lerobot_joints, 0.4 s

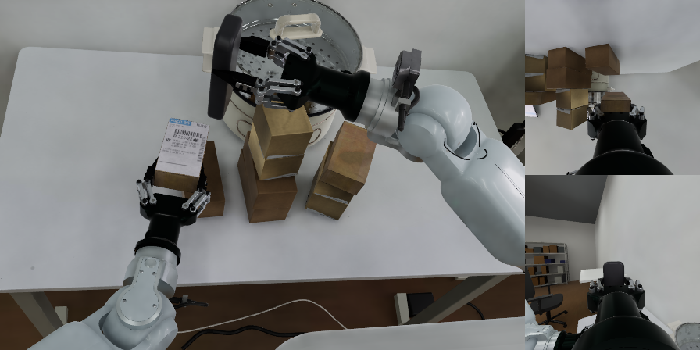R joints -29 59 -9 107 46 -20 -25, 496 121 437, 34 94 1, 94 -34 0, 62. L joints 63 -39 18 -109 144 16 34, 498 176 175, 97 -20 -11, 20 98 -1, 70. Camera 8 202 915, 52 -19 -83, -11 -98 16
{"right_j1.pos": -28.7, "right_j2.pos": 59.2, "right_j3.pos": -8.8, "right_j4.pos": 107.3, "right_j5.pos": 46.2, "right_j6.pos": -20.0, "right_j7.pos": -24.7, "right_grip.pos": 74, "left_j1.pos": 63.3, "left_j2.pos": -39.0, "left_j3.pos": 17.6, "left_j4.pos": -109.2, "left_j5.pos": 143.9, "left_j6.pos": 15.6, "left_j7.pos": 33.8, "left_grip.pos": 84}

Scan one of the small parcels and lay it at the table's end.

{"right_j1.pos": -28.7, "right_j2.pos": 59.2, "right_j3.pos": -8.8, "right_j4.pos": 107.3, "right_j5.pos": 46.2, "right_j6.pos": -20.0, "right_j7.pos": -24.7, "right_grip.pos": 26, "left_j1.pos": 71.2, "left_j2.pos": -38.1, "left_j3.pos": 0.5, "left_j4.pos": -87.9, "left_j5.pos": 132.5, "left_j6.pos": 24.0, "left_j7.pos": 12.7, "left_grip.pos": 35}
